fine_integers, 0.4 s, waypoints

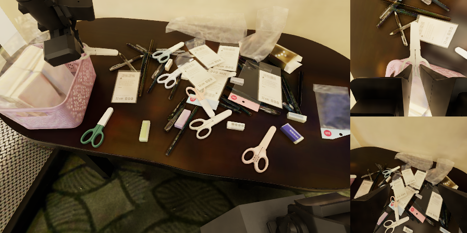R 352 -224 274, 76 2 -65, 3 -100 0, 85. L 449 144 133, 26 -13 -96, -96 -14 -24, 10. Camera 29 -26 405, 56 -8 -83, -15 -99 0
35248,-22438,27391,-28409,-352,-13056,8515,44862,14375,13347,-22721,20121,-4369,951

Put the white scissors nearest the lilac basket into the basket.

35248,-22428,27395,-28403,-354,-13055,8515,44972,23145,18175,-19647,22392,-1735,0
